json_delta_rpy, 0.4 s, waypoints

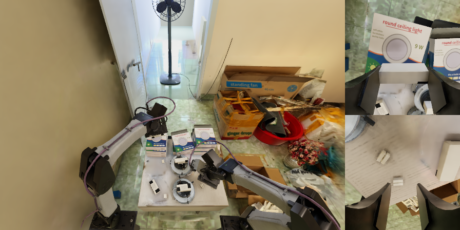R 189 -171 57, 19 23 -95, 92 -37 10, 41. L 397 134 191, 58 6 -81, 24 -97 10, 71. Camera -77 23 837, 69 3 -72, 4 -100 0

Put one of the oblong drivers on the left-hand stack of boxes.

{"right": {"position": {"x": -0.1, "y": -1.7, "z": -2.1}, "rotation": {"roll": -0.6, "pitch": 0.1, "yaw": 0.6}, "grip": 0.46}, "left": {"position": {"x": 70.4, "y": -15.6, "z": -17.4}, "rotation": {"roll": 3.2, "pitch": 2.0, "yaw": -12.9}, "grip": 0.64}}
